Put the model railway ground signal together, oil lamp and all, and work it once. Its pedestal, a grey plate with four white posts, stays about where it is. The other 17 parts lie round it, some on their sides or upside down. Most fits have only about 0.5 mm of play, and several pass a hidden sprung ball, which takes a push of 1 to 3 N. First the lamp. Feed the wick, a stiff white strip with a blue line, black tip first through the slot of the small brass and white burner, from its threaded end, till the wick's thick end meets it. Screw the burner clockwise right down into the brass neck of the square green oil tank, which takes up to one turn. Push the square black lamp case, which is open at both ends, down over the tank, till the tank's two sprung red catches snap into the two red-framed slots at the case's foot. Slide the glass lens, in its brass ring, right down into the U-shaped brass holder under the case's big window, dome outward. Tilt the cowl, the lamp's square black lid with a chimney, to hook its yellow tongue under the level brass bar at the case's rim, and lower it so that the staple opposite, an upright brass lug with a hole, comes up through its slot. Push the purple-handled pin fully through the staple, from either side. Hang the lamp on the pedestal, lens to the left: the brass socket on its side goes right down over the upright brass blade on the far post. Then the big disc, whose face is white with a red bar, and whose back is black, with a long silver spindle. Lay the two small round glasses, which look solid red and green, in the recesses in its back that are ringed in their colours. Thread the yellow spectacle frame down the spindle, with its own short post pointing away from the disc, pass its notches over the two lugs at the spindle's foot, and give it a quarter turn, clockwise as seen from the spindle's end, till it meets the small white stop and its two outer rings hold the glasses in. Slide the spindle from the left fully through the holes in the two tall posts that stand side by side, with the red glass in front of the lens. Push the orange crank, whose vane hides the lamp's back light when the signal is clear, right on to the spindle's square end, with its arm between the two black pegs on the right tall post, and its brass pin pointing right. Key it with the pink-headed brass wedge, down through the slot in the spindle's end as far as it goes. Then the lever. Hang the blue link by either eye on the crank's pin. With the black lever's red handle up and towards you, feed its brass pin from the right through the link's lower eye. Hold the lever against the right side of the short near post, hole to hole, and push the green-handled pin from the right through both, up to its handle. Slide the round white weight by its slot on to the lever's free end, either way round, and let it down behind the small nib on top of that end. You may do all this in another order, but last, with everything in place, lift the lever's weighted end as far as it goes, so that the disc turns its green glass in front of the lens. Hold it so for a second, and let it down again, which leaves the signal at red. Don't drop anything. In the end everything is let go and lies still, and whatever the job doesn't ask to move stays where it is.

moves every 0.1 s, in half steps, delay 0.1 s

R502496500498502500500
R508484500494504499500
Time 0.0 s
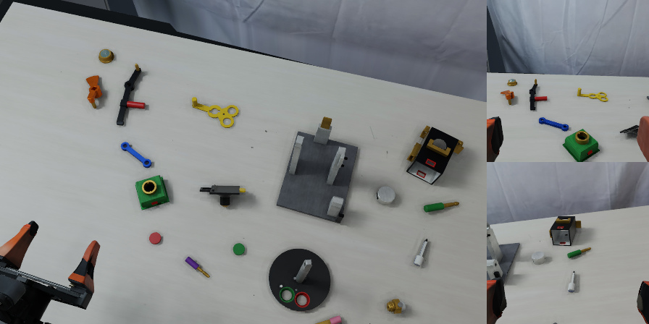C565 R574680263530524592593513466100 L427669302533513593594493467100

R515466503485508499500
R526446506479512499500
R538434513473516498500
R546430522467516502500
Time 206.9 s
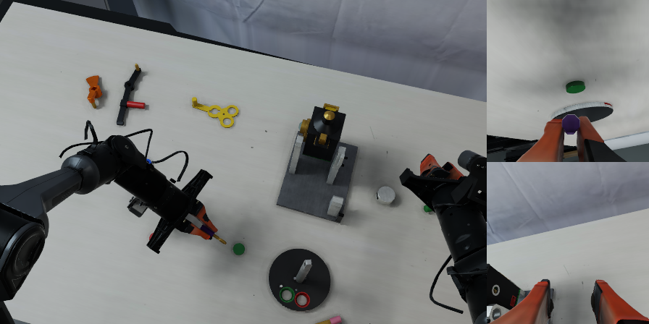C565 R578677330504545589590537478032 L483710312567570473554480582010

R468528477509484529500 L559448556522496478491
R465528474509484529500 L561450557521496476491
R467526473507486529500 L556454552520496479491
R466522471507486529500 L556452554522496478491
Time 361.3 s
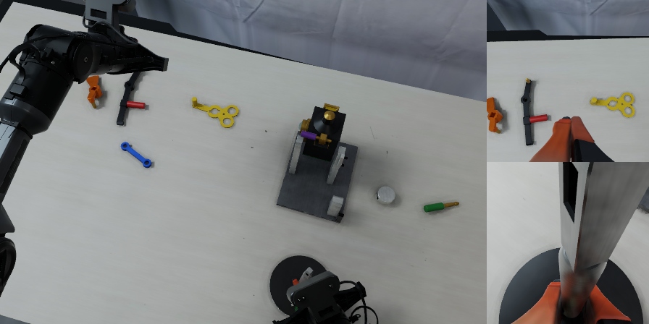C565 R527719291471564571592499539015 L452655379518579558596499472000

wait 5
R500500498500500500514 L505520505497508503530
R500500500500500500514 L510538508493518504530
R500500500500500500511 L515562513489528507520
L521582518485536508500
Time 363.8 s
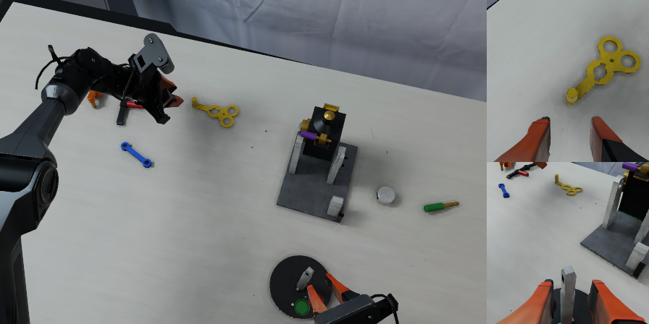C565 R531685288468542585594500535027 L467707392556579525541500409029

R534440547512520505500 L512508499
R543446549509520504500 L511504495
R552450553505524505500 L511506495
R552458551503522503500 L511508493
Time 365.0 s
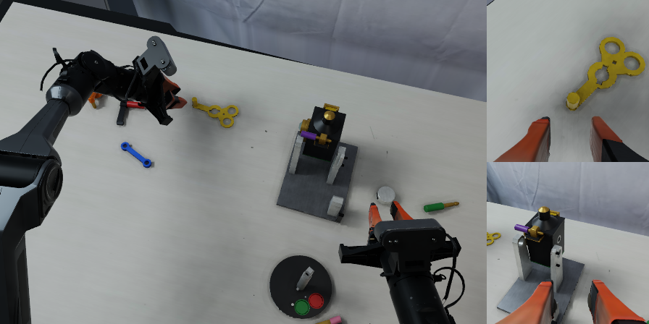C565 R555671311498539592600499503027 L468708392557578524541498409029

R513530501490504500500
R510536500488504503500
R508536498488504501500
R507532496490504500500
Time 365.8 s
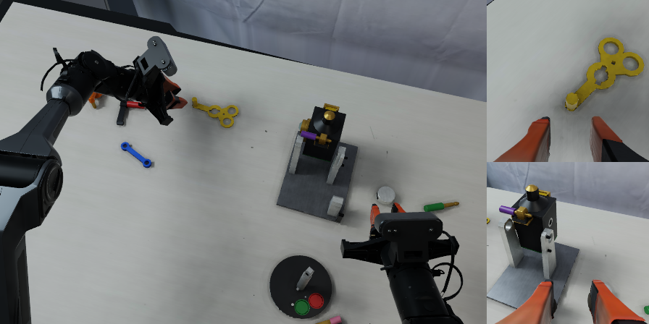C565 R556678312499547588600499502027 L468708392557578524541498409029

R506526492492504500500
R506520492494504501500
R504516493
R505510495
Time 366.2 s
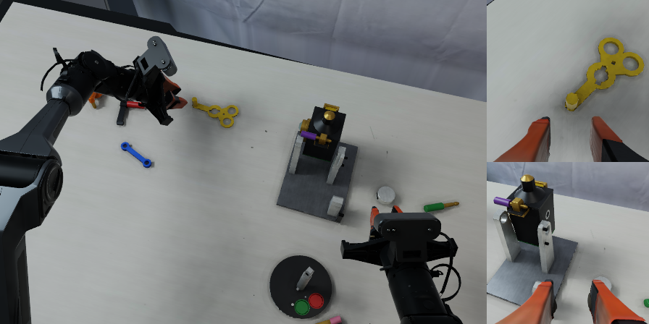C565 R557681311500549587600499501027 L468708392557578524541498409029

R503508495
R503506495
R503506495
R503504497
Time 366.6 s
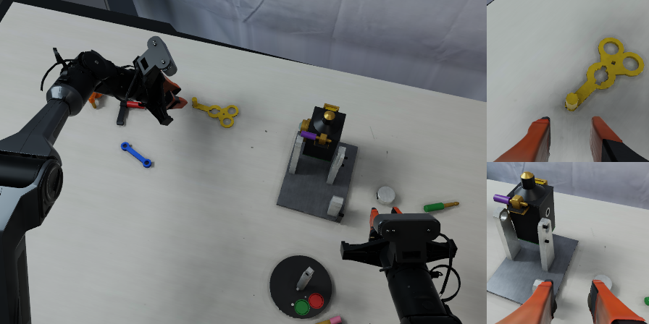C565 R557681311500549587600500500027 L468708392557578524541498409029

R501502498
hold
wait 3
L511516503
L522528507
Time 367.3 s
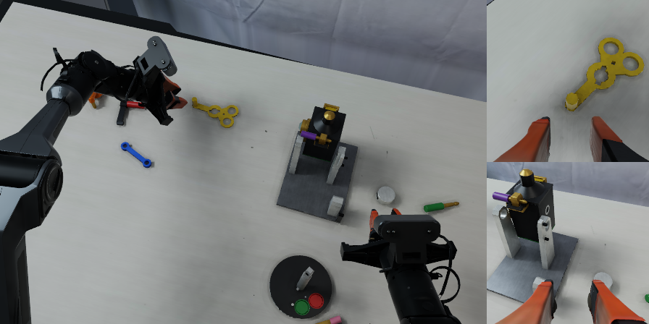C565 R557682311500550587600500500027 L468708392557578524541498409029

L522526507
L520526507
L514520515
L511516518
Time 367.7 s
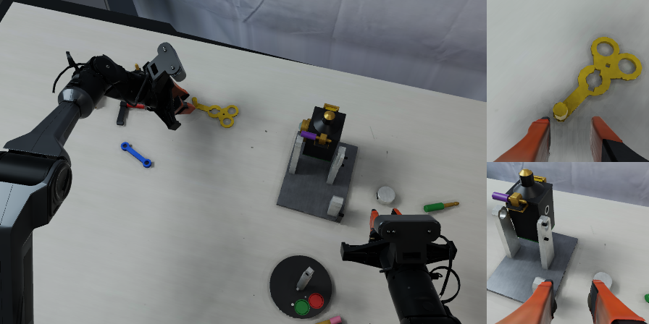C565 R557682311500550587600500500027 L473714392558579522539497408029

L510516516
L505510513
L505510513
L505510513
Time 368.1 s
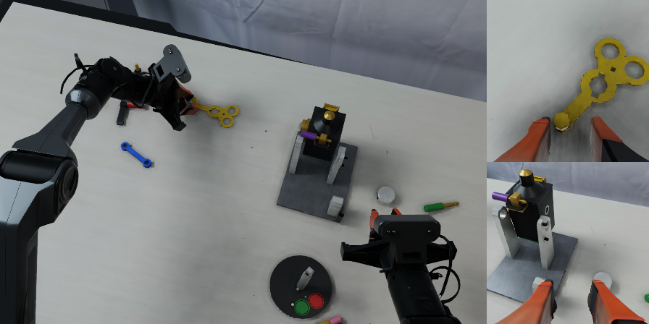C565 R557682311500550587600500500027 L474716393558579522539497408029

L505510513
L505510513
L505508511
L500504510
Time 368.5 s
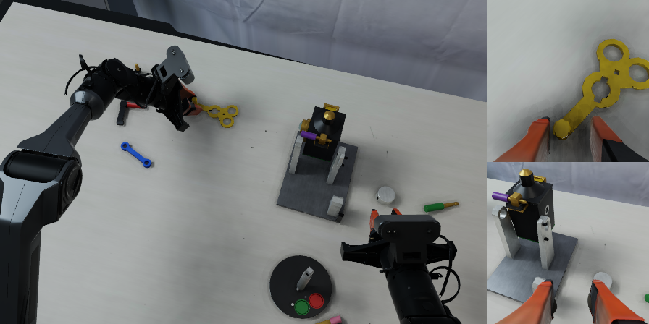C565 R557682311500550587600500500027 L476717394558579522539497408029

L498502509
L498500509
L496500509
L496500509
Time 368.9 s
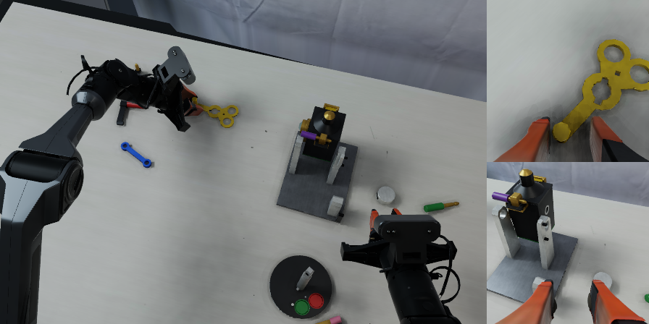C565 R557682311500550587600500500027 L476718394558579522539497408029

L498500507
L499500504
hold
hold
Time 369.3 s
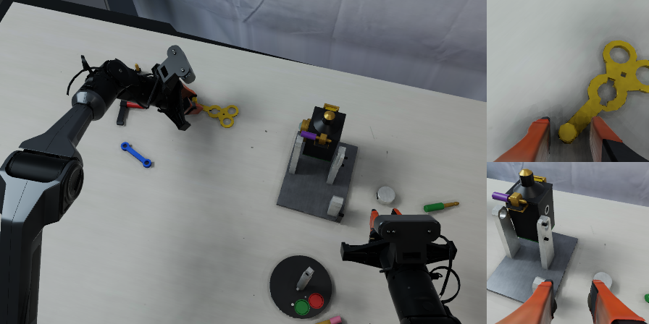C565 R557682310500550587600500500027 L475718395557578524540498409029

L500500500500500500470
L500500500500500500470
L500500500500500500485
L500500500500500500490
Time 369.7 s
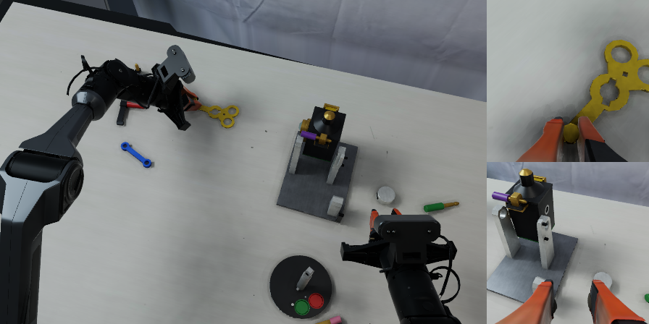C565 R557682310500550587600500500027 L475718395557578524540498409011

L500500500500500500490
L500500500500500500490
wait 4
L500486500
L500474498
L500458498
L501444496
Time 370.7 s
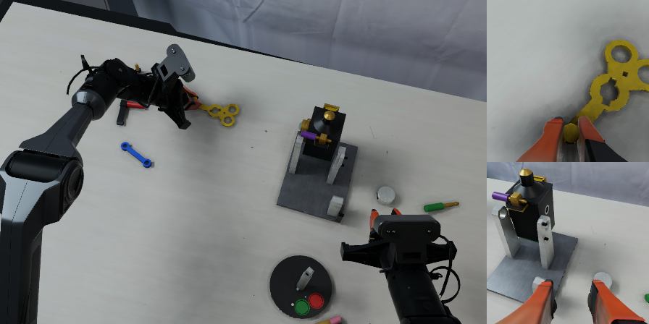C565 R557682310500550587600500500027 L475716395557578524542497409011

L507422494504502501490
L512410489
L528400481505500497490
L541396474507498494490
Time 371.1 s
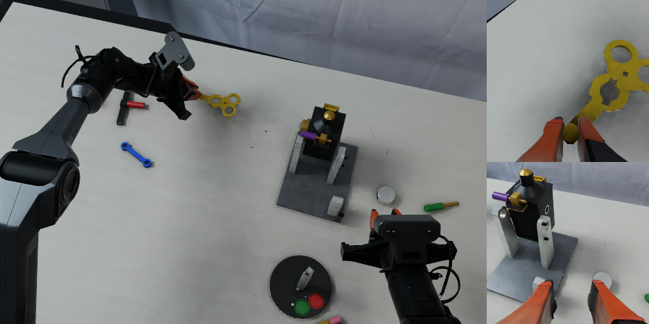C565 R557682310500550587600500500027 L478702395558577527543499410011

L558394461510496489490
L570398450509494486490
L580408439508490484490
L584414432507486480490
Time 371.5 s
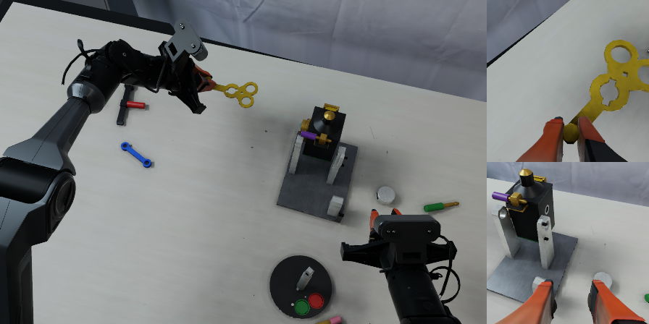C565 R557682310500550587600500500027 L490686387562571533546500411011

L575434428505484480490
L562448432504484483490
L550458436503486485490
L542466434499484486490
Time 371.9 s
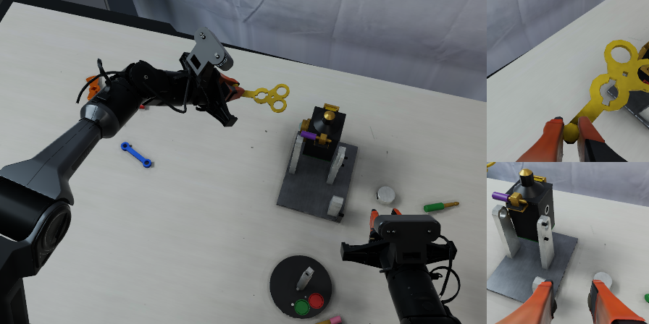C565 R557682310500550587600500500027 L501679375566565539553497415011

L536472429499484486490
L535476424497484486490
L520480448500488492490
L512486446498486492490
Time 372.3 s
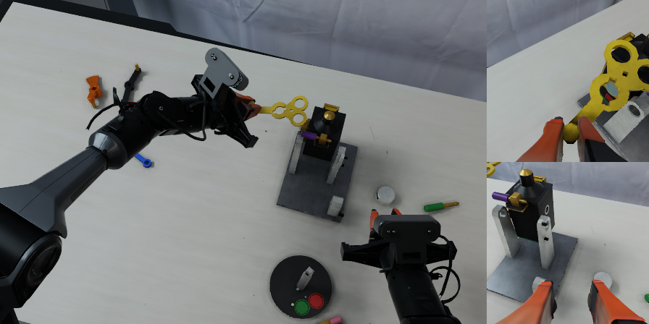C565 R557682310500550587600500500027 L506677363566562542559492419011

L507492435498484492490
L504498423496482491490
L505496443499488494490
L495502444497488497490
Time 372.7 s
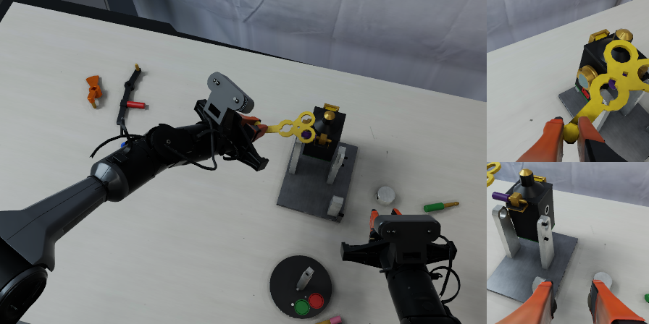C565 R557682310500550587600500500027 L508677353565561546564488424011

L487510437495484497490
L478518427493480498490
L485512446496486499490
L478518452496488501490
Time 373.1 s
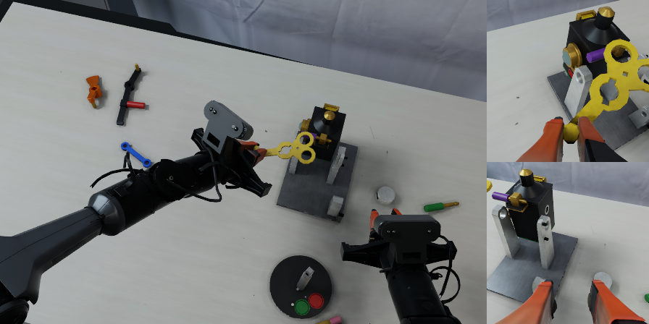C565 R557682310500550587600500500027 L505681342561562549571484432011

L471526447497488503490
L461536440498486507490
L473526455499490504490
L468530462498490507490
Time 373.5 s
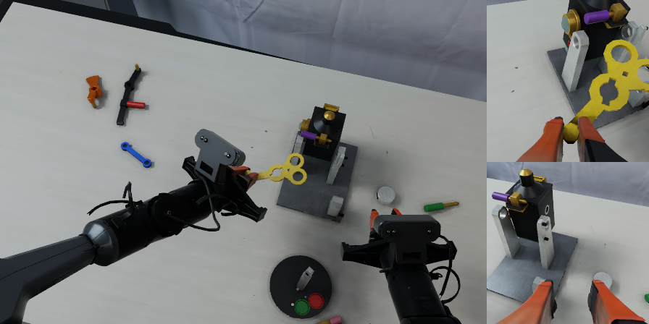C565 R557682310500550587600500500027 L500687333556565551576484437011

L462536462496490509490
L452548456497488513490
L465534467498492511490
L462538472498492511490
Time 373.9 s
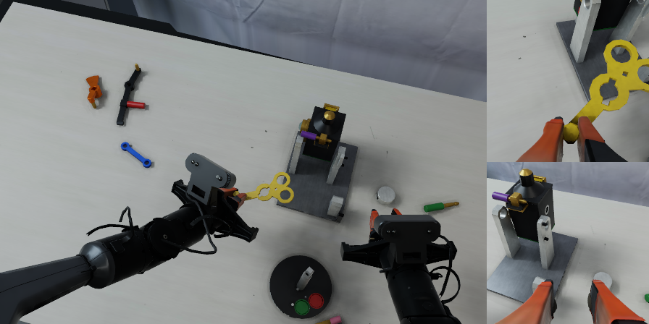C565 R557682310500550587600500500027 L494694327549569552581486443011

L458544471497494513490
L450556465496492517490
L463540474497496513490
L464540478499496513490
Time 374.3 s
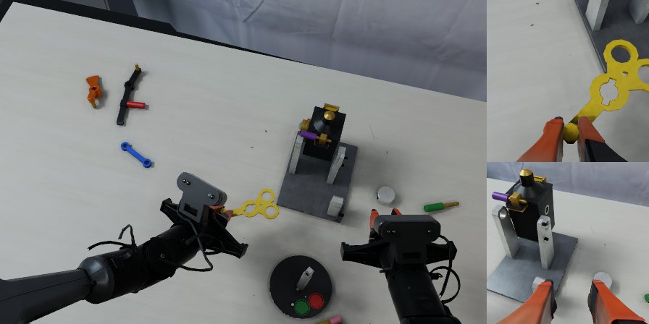C565 R557682310500550587600500500027 L488701322542574552584490447011

L462544480499496513490
L462548478499494515490
L467544481499498515490
L472536486501500512490
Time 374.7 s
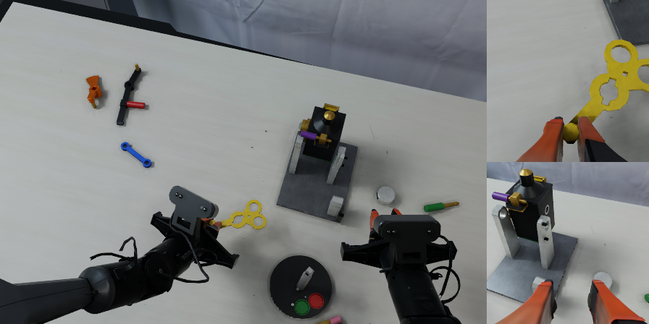C565 R557682310500550587600500500027 L483707319536577553586494450011

L479524491502500508490
L486522493501502506490
L488522495501502506490
L490524494501502506490
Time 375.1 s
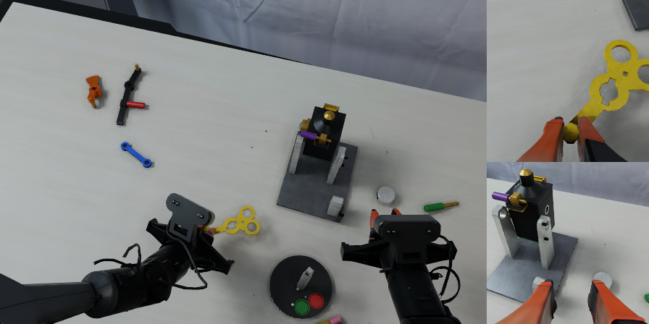C565 R557682310500550587600500500027 L481710318534578553587496451011

L490524494501504506490
L490524494501504506490
L490524494501504506490
L491520496
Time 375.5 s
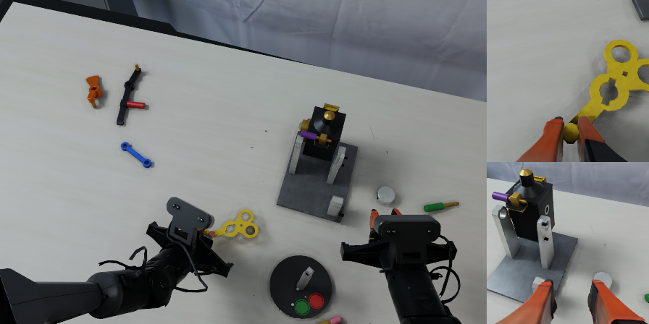C565 R557682310500550587600500500027 L480713317533578553587496451011

L491514498
L491508498
L493506498
L491506498
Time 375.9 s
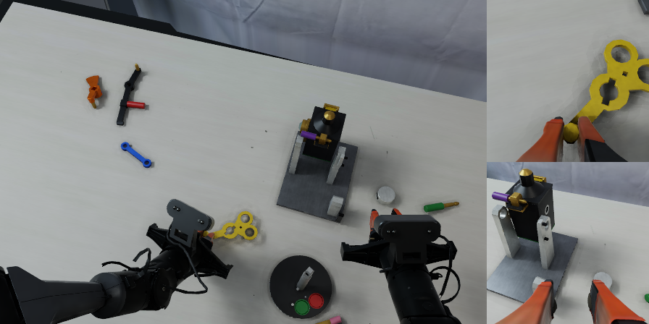C565 R557682310500550587600500500027 L480714317533579553587497451011

L493504498
L493504498
L496502499
hold
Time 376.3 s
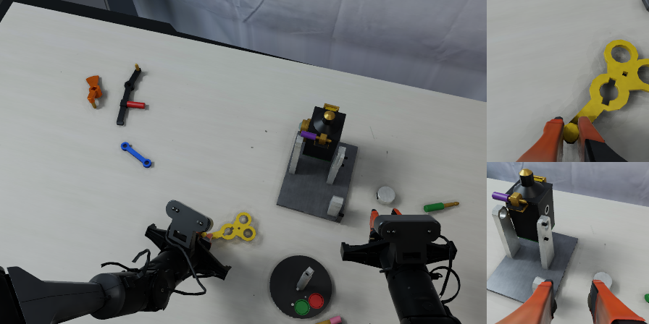C565 R557682310500550587600500500027 L479715317532579553587498450011

hold
hold
L500504500
L500508500
L500510500
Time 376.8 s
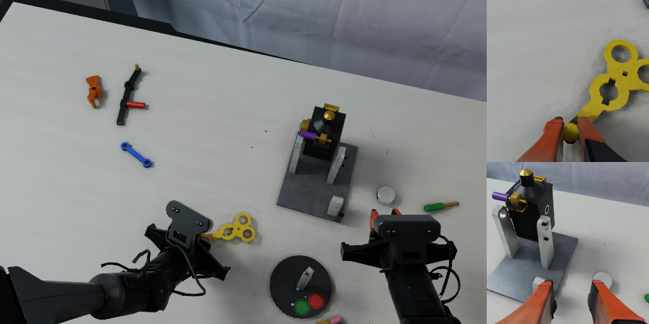C565 R557682310500550587600500500027 L479715317532579553586499450011

L500510500
L500508500
L500508502
L500508500
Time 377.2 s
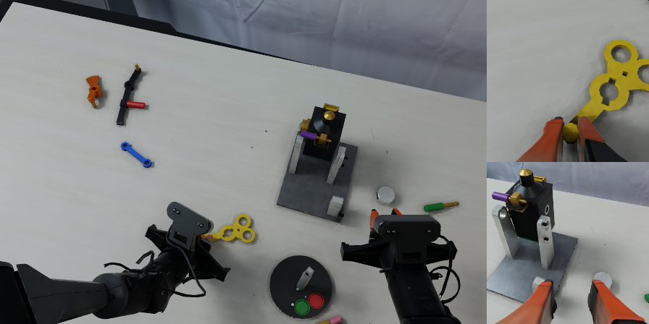C565 R557682310500550587600500500027 L479717317532579553586499449011

L500508500
L500508500
L500508500
L500508500
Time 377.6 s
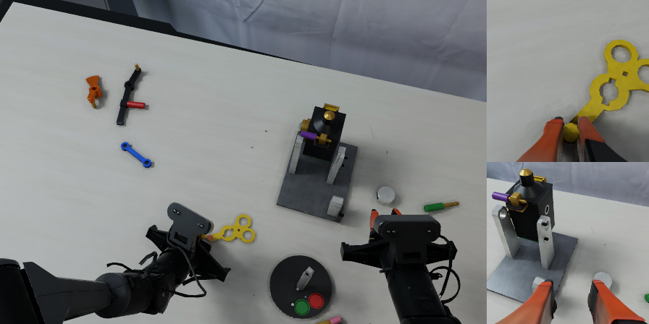C565 R557682310500550587600500500027 L480717317532578553586499450011

L500506498
L497506497
L497506497
L497506497
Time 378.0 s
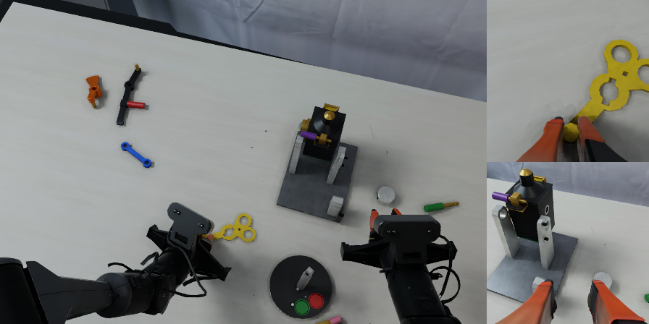C565 R557682310500550587600500500027 L480718317532578554586499450011

L497506497
L497506497
L497506497
L497504497
L497504497
L497504497
L498504499
L498504499
L498504499
L498504499
L500500500
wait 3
L501500498500500500514
L501500498500500500512
L500500500500500500508
L505490505
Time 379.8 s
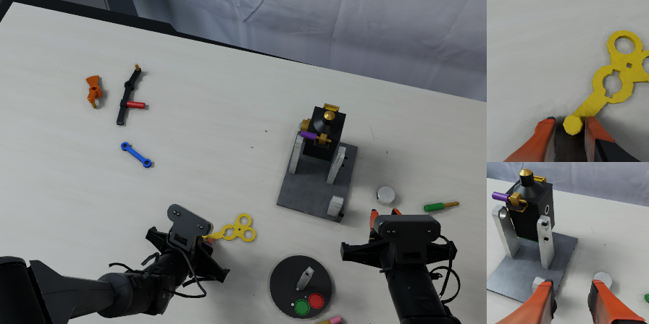C565 R557682310500550587600500500027 L479719316531580552587499450022

L505482503
L503478497
L500472490
L496466484
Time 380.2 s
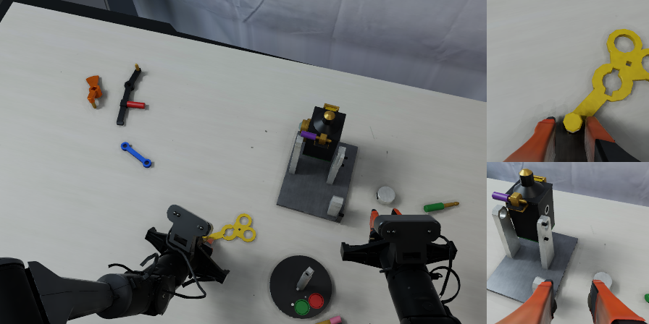C565 R557682310500550587600500500027 L479718316531579552586500450022

L491462482
L491458480
L498460482493494489500
L507462486486488483500
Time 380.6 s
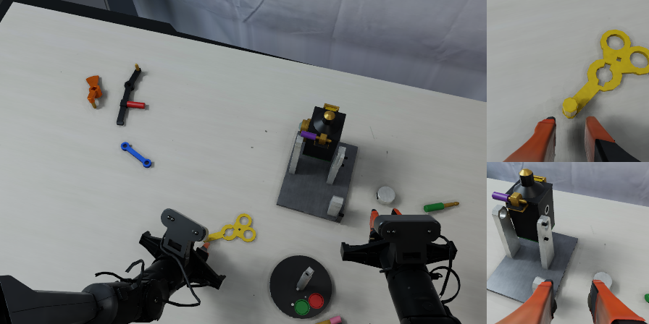C565 R557682310500550587600500500027 L477713312531579552587498450022

L520472491477484475500
L533476498474482469500
L541476507472480468500
L541476509472478468500
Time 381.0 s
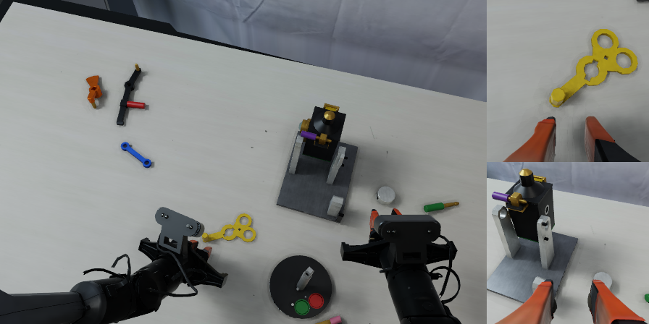C565 R557682310500550587600500500027 L480712310538583542590478462022

L540478513470480468500
L538480513470478468500
L534484514468478471500
L532486515467478473500
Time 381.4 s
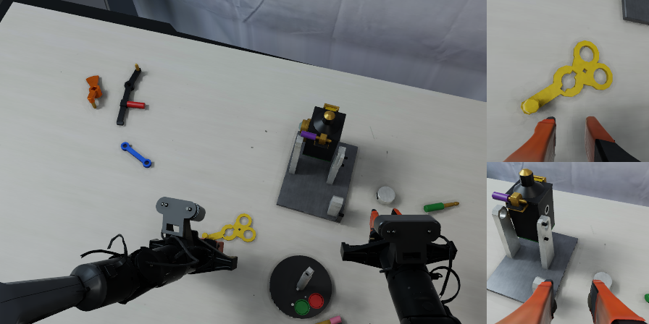C565 R557682310500550587600500500027 L484712311546583532589459479022

L527488516465478475500
L525488517464478478500
L519490518462478480500
L515490519463480482500
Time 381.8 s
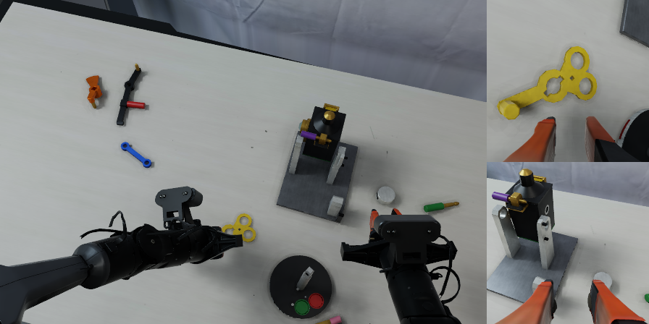C565 R557682310500550587600500500027 L487713312553582521584446501022

L511490518463480484500
L507490519464480486500
L500490518462478489500
L496490519462478489500
